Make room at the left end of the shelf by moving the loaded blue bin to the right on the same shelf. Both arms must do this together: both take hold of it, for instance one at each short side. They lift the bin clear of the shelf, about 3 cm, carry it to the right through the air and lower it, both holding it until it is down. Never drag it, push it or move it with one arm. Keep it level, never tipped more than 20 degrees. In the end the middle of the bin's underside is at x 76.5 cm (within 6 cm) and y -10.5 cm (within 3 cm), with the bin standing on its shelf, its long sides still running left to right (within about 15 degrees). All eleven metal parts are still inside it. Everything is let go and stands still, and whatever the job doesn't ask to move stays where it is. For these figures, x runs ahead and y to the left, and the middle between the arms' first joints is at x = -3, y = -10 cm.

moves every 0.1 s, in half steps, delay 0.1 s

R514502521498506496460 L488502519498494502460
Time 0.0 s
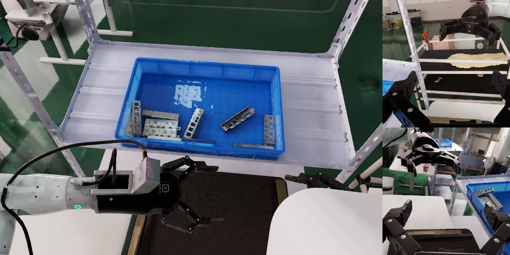C551 R542629308405509530529487595098e638626227 L520629312599508509508508401099e411631255

R527502543495514492460 L474502541499486506460
R538504558495520490461 L464502556499480508461
R538508560495520488480 L460502558499480508480
R536510557493516489492 L463506554497482508492
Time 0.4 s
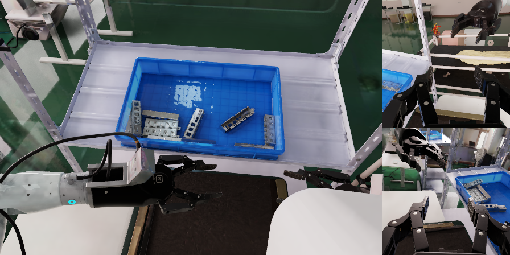C551 R548630319410516540539489591051e640623227 L514630321597513520519507402051e408628253

R536508557493516491500 L462506556497482508500e481472490
R538510560493520491500 L458506559497480508500e483472490
R536510557495518490500 L460504556499480508500
R534510555495518490500 L462504556499482508500
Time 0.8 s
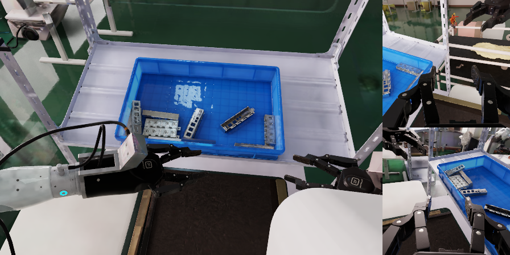C551 R555632330417524550549491587050e641619228 L506631333593519532532505405050e405624252

R534512559493520491500 L460508558497482506500
R532512555493516491500 L460504556499482506500
R530512555493516493500 L460506556497482506500
R528514559493518495500 L460506558497482506500
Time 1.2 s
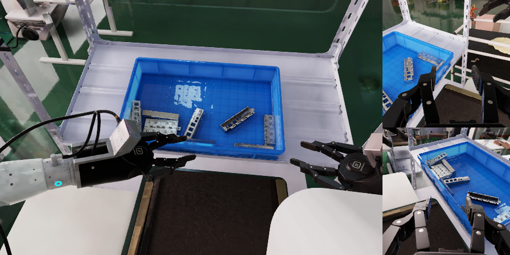C551 R562634342426532559560493580050e641615231 L499634344587524543543504410050e404622251

R524512554495516492500 L462504556498482504500
R520512552495516492500 L462504558496482504500
R520512556493516493500 L460510558496482504500
R518514552493514495500 L464502556498482504500
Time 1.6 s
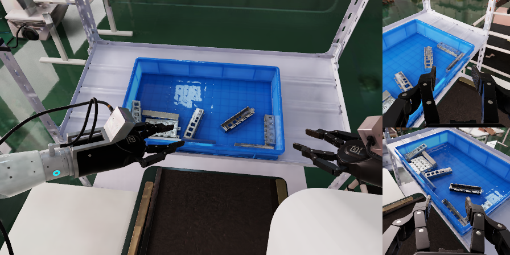C551 R567637354435539565569495572050e640613236 L490636356580529553554504416050e404620252

R516512555495516494500 L464506556496482504500
R516518555493518495500 L464508558496484504500
R509512549495514494500 L466502556498484502500
R507514550495516494500 L468504556498482502500
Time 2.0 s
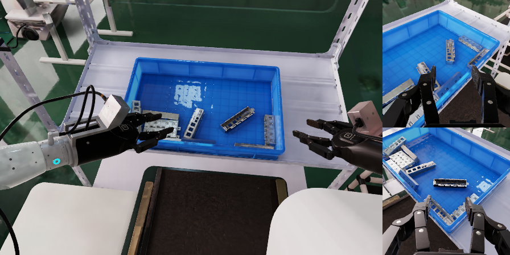C551 R570640364444544571577496563050e638611242 L483639368572533562565502424050e405618255

R505516552493518495500 L464508560496482504500
R501514546495514494500 L469506553498484504500
R499514544496514496500 L470500557498484500500
R497518547494516497500 L468510560496482502500
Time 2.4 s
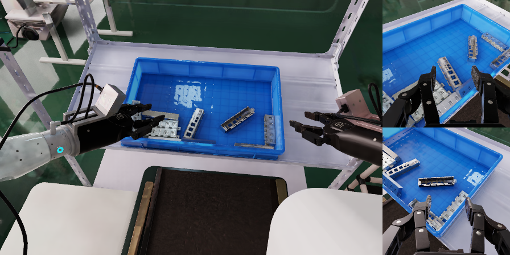C551 R572643374455548575585498552050e634608249 L475642379562537569574502433050e406617258

R494516541493514495500 L472508557496484502500
R494516537495514494500 L474504555498484502500
R496522537494518497500 L468508562498482500500
R491522531494516497500 L474508555498484500500
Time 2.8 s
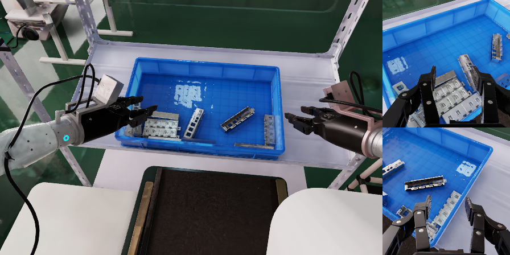C551 R571647383466553577591499541050e628607257 L467645391552540576582501443050e409617263

R489518527495514494500 L474512555498482500500
R493522525494518497500 L472512559498480502500
R490522523496516496500 L476512555496482502500
R492524519496516496500 L478510557498482500500
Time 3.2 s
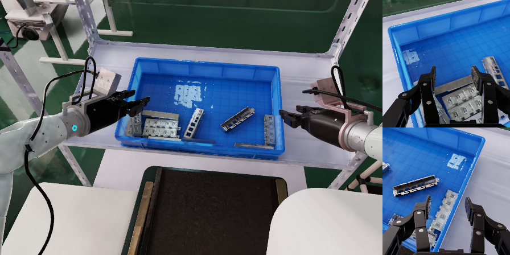C551 R570651388476557579596500529050e621607265 L460650402540543581589501455050e413617268

R495526513494518499500 L474512561498480500500
R495524511494518497500 L477518553498482500500
R499526508496520496500 L479516552498480500500
R502528504496520498500 L473520553498478500500
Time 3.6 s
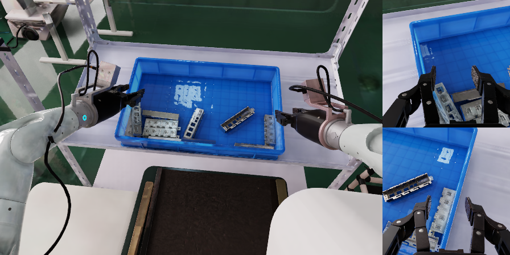C551 R570656391489560579599501514050e614608271 L453654413526545585596500471050e418617274

R504530500496516498500 L481518548498482500500
R502518500498510498500 L493510531498490500500
R506518497498510498500 L496508523500492500500
R510518497498512500500 L488510523500488498500
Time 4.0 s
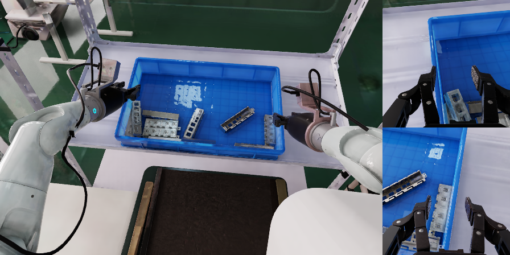C551 R571661391497562579600501504050e608610274 L449657421517546587598500481050e424617279

R506520495498510498500 L488514521498490500500
R506516497498508498500 L494512517498492500500
R504512498500506500500e494494505 L494504517500494498500
R506510497500506500500e498492502 L495506513500496500500
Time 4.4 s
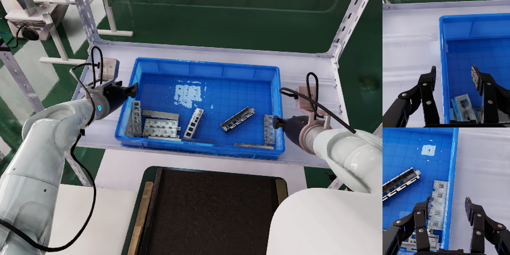C551 R572664390502563578600501497050e605610275 L446660424512547587599500487050e428617281

R504506500500504498500 L493506511500494500500
R502506500500504500500 L495504511500494500500
R504510498500506500500 L495506511500494500500
R506510497 L497504508
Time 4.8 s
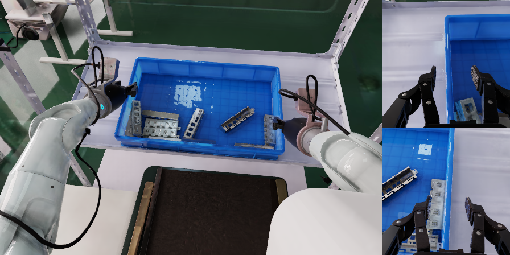C551 R573665390505562578600501493050e604610276 L444661426507547588600500492050e430617283

R500504498 L503500506
hold
hold
hold
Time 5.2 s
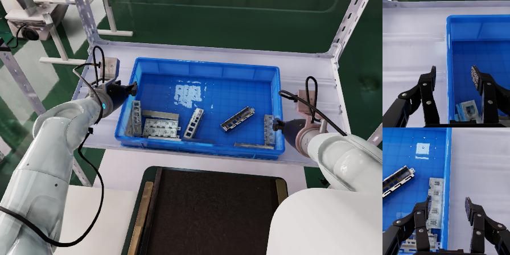C551 R573666390505563578600501493050e604611276 L444661427507547588600500492050e431617284

hold
R498512504 L499512506
R497524510 L497526510
R497534510 L499536508
R497530506 L500536504
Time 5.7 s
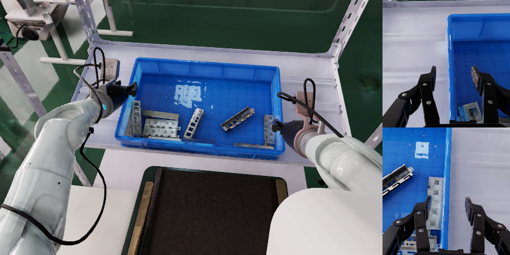C551 R573670391505562578600501493050e603613276 L444664428507547588600500492050e433618284

R498526504 L502532504
R498518504 L502524502
R498516504 L502520502
R498514502e498496502 L500518502
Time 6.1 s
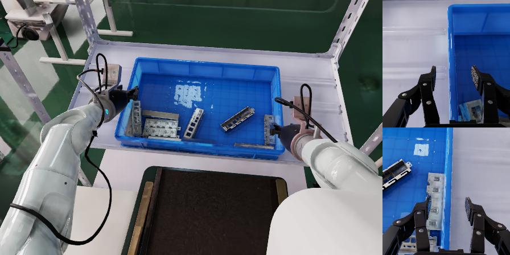C551 R573674392505562578600500493050e602615275 L444669429507547588600500492050e435620285

R498514502e500494502 L500518500
R502510504 L502516500
R504510504 L502516500
R504512502 L500516500
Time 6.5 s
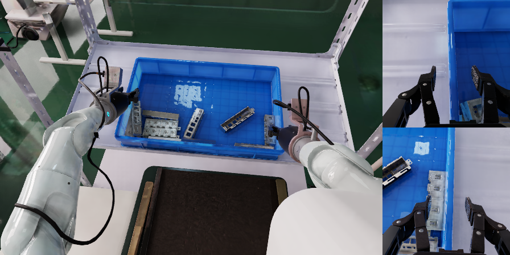C551 R572676392505562578600501493050e602615275 L444672429507547588600500492050e436621285

R502508500 L500510500
L500506500
hold
hold
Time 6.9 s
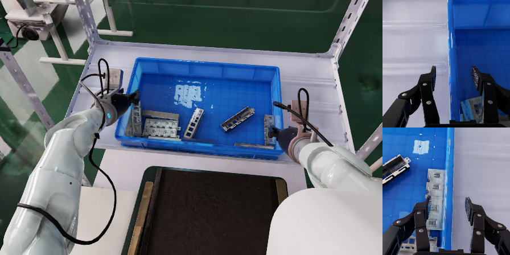C551 R572677392505563578600501493050e602615275 L444673429507547588600500492050e436621285

hold
hold
R500500500500500500460 L500500500500500500460
R500500500500500500460 L500500500500500500460
R500500500500500500463 L500500500500500500463
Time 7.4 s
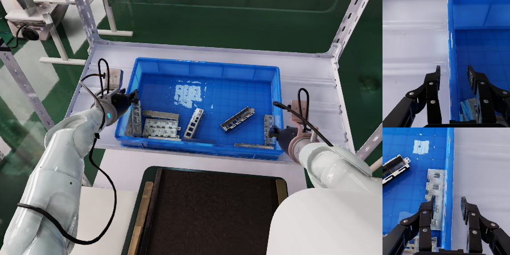C551 R572677392505563578600501493019e602615275 L444673430507547588600500492019e436621285

R500500500500500500481 L500500500500500500481
R498500500500500500490 L502500500500500500490
R500500500500500500490 L502500500500500500490
R500500500500500500490 L502500500500500500490
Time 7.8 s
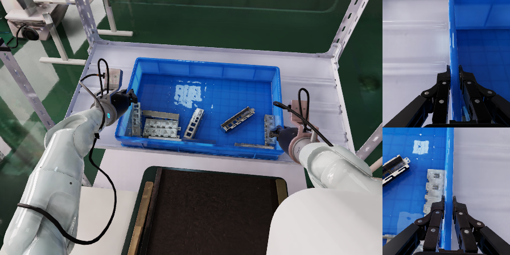C551 R573677392505562578600501493011e602615275 L444673430507547588600500492011e436621285

R500494500 L502492500
R500486500 L502486500
R498474500 L502472500
R496462500 L500458502
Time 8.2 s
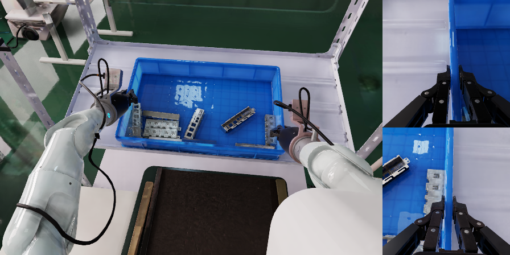C551 R573676392506563577600500492011e603614275 L444672429507548587600499492011e436620285

R494456503 L498452504
R493450509 L497446508
R493460511 L497452512506500499490
R495474509 L499464510506500499490
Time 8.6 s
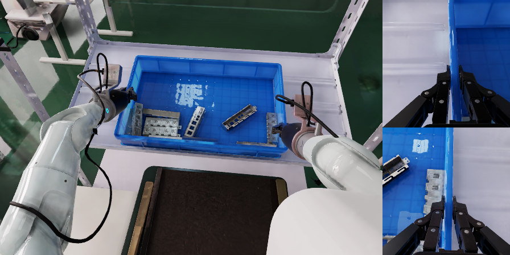C551 R573671391506564577600500492011e603611276 L444668428507549587600500492011e434618285

R495482507 L499476508
R495484507 L499476510
R495484507 L499476510
R495482509 L499476510
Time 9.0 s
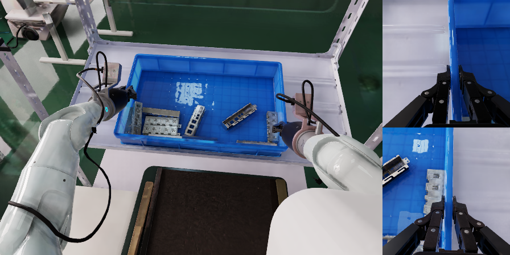C551 R573671391506564577600500492011e603611276 L444668428507549587600500492011e434618285

R495486507 L499478508
R496492504 L499484506
R496496502 L500492504
L500494502
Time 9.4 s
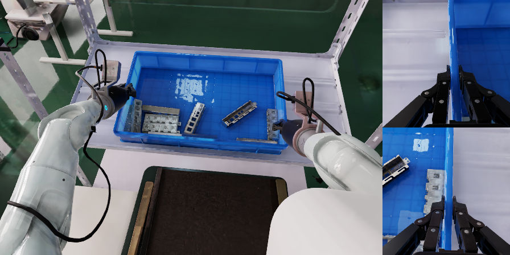C551 R573669392506563578600500492011e603610276 L444665429507548588600500492011e434618285

hold
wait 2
R512500499 L514498501
R526500497 L528498499
R548504495 L552504495
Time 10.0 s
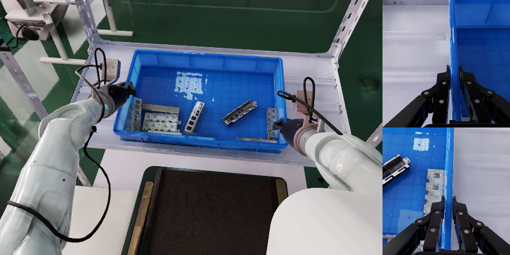C551 R575668392505562578600501493011e605610275 L445664430506547588600499493011e435618285

R561506492 L563512491
R571508491 L575514490
R575508490 L579514490
R573514490 L577520490
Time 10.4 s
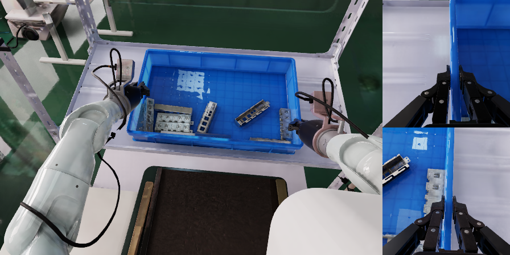C551 R587669391505562578600501493011e613610271 L458664428506547588600499493011e438621286

R565516491 L567522491
R548516493 L550522493
R536520496 L538526494
R526522497 L527530493
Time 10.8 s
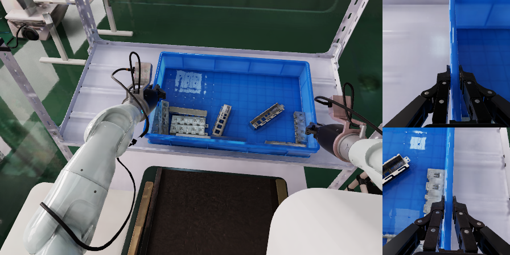C551 R597671390505562578600500493011e619611266 L468666428507546588600499493011e443624287

R524524496 L523532494
R516516498 L517526494
R510514499 L512522497
R506516499 L506524497
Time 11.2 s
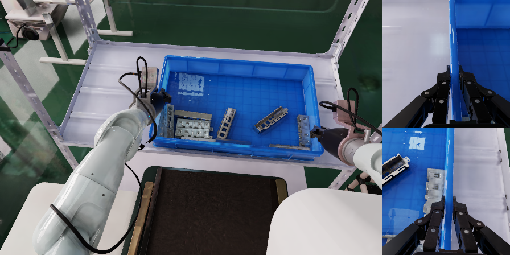C551 R600675390506563578600500493011e620612264 L471670427507547588600499492011e445626287

R506516499 L506526495
R504516500 L506524495
R504514500 L504524496
R502516500 L504524498
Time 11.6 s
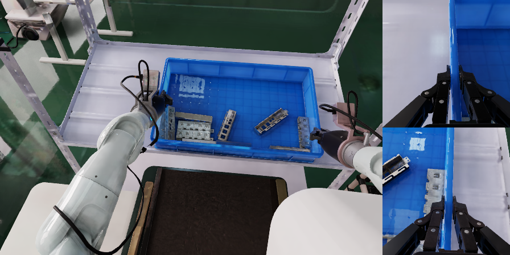C551 R601676390505562578600500493011e620614264 L472672428507546588600499492011e446627287

R502516496 L504520496
R501516494 L503520494
R501516492 L503518494
R501516492 L503518494
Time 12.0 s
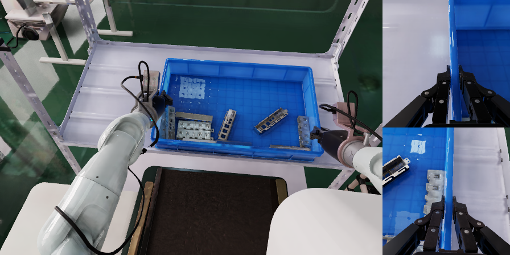C551 R601676391505561579600500493011e620614264 L472673428507546588600500492011e446628287

R501516492 L503518494
R501516492 L503518494
R501516492 L503516494
R501514494 L503514494
R501514492 L503512494
R501514492 L503512494
R501514492 L504512496
R501514492496502500539 L504512496498500500539
R501514492496502500539 L504512496498500500539
R504508496498500500530 L497512494498500502530
R508500501500500498511 L487510495498500502511
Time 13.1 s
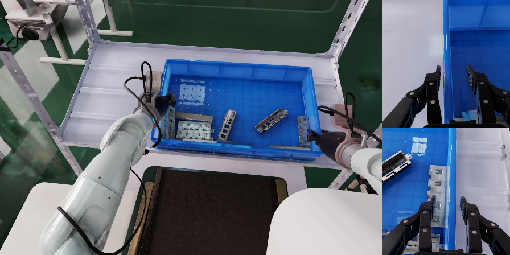C551 R600678390505563578600501493046e620614264 L474673427508546588600499491046e447628287

R508500501 L488508497
R504498500 L490504499
L494502501
L496502500
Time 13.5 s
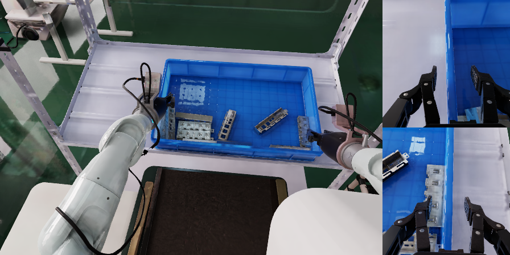C551 R601678390506563578600500493047e620614264 L473674427508547588600500492048e446628287

R500480500 L498482498
R500460500 L500460498
R500432496 L501426488
R499416492 L498404476
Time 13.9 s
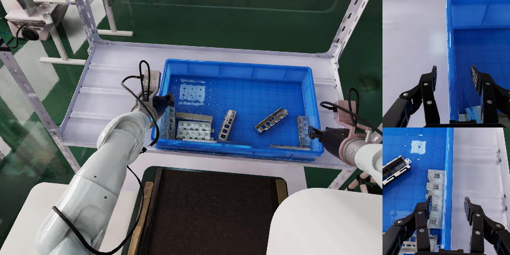C551 R601671389506563577600500493047e621610264 L473668425507548588600500492048e444626287

R499426490 L495416470
R501448488 L492438467
R501476490 L496470478
R502490498 L497488494
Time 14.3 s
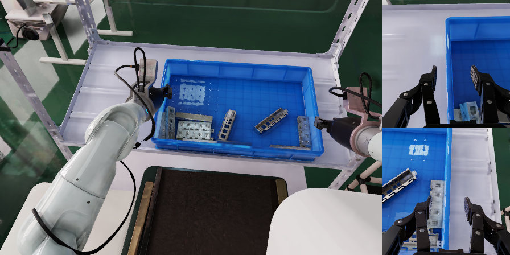C551 R601660388506563578600500493047e622604265 L472656420508547588600500492048e440623286

hold
hold
hold
hold
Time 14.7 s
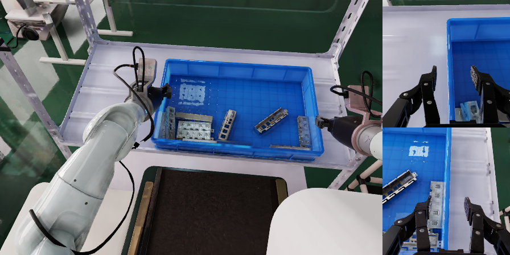C551 R601660387506563578600500493047e622604265 L472656420507547588600500492048e439623286

hold
hold
hold
hold
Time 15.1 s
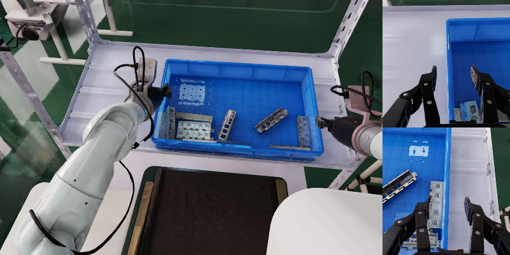C551 R601660387506563578600500493047e622604265 L472656420508547588600500492048e439623286

hold
hold
hold
hold
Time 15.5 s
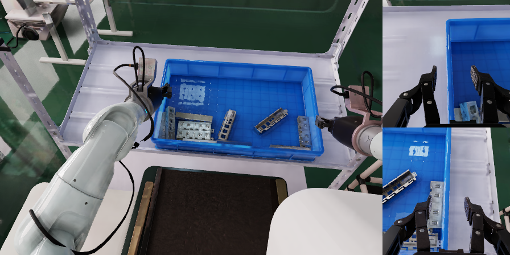C551 R601660387506563578600500493047e622604265 L472656420508547588600500491048e439623286

hold
hold
hold
hold
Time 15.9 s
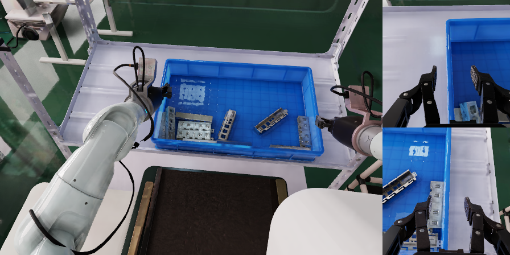C551 R601660387506563578600500493047e622604265 L472656420508547588600500491048e439623286

done
